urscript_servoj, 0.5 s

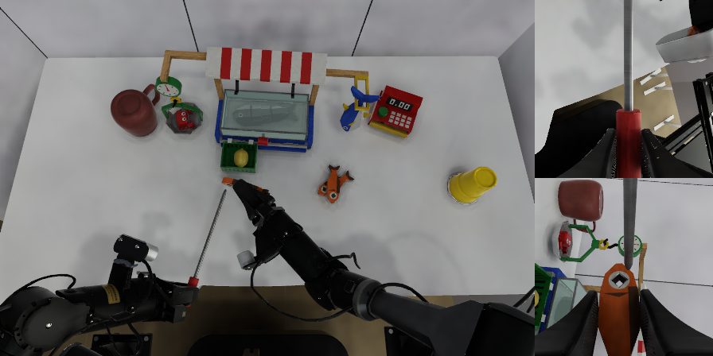R joints 57 101 -39 20 -56 -106, 300 43 160, 75 66 -7, 0 10 99, 28. L joints -24 50 -38 -34 62 1, 126 133 160, 10 -61 -78, -28 -77 57, 16. Camera 127 2 757, 31 -1 -95, -2 -100 0
servoj([0.9873, 1.7627, -0.6838, 0.3440, -0.9794, -1.8530]) # right
rq_move(184) # right
servoj([-0.4265, 0.8776, -0.6662, -0.5879, 1.0812, 0.0242]) # left
rq_move(214) # left

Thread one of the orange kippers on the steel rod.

servoj([0.9861, 1.7592, -0.6864, 0.3373, -0.9966, -1.8367]) # right
rq_move(200) # right
rq_move(255) # left
